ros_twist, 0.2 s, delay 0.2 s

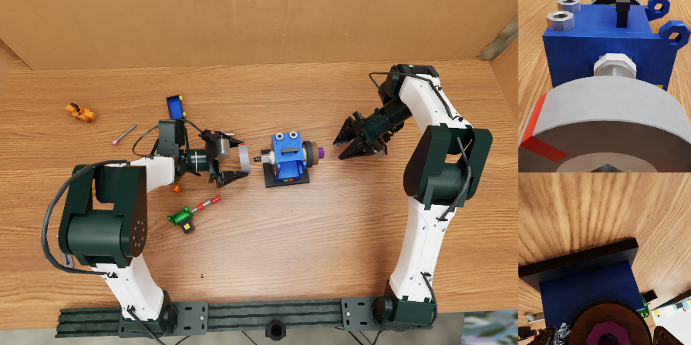R 395 -189 90, -26 67 -69, -96 -10 27, 40. L 372 72 93, 12 -96 -24, -99 -12 0, 80. Camera 62 39 785, 37 -2 -93, -3 -100 1

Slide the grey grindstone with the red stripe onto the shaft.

right_twist: {linear: {x: 0.000, y: 0.000, z: 0.000}, angular: {x: 0.00, y: 0.00, z: 0.00}}
right_gripper: {position: 0.041}
left_twist: {linear: {x: 0.002, y: -0.025, z: 0.002}, angular: {x: 0.00, y: -0.02, z: -0.01}}
left_gripper: {position: 0.039}
